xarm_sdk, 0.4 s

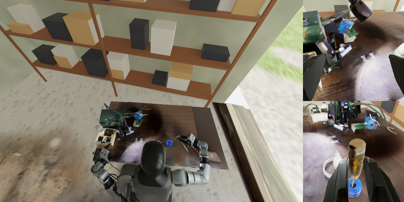R 286 -184 211, 35 90 -26, 93 -36 2, 16. L 154 284 225, 90 -34 -26, -35 -94 3, 82. Camera -108 23 1121, 62 4 -78, 10 -99 3
right.set_servo_cartesian([285.8, -183.8, 211.0, 176.6, -74.7, 72.3])
right.set_gripper_position(168)
left.set_servo_cartesian([154.3, 283.6, 225.0, 172.8, -74.8, -13.4])
left.set_gripper_position(850)

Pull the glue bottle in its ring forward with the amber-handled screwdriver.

right.set_servo_cartesian([272.0, -185.6, 212.6, 179.3, -74.9, 71.8])
right.set_gripper_position(0)
left.set_servo_cartesian([154.3, 283.7, 225.0, 172.9, -74.8, -13.5])
